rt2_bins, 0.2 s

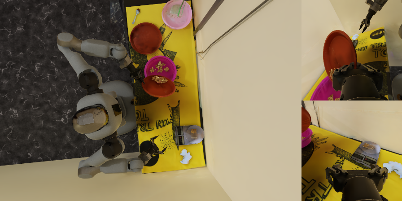R 299 -342 130, 78 22 -59, 29 -96 3, 102. L 295 113 181, 31 -85 -43, -90 -11 -42, 9. Camera 324 30 1994, -1 -3 -100, 95 -32 0

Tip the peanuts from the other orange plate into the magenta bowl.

0 128 128 128 128 128 128 0 136 136 138 96 156 139 255
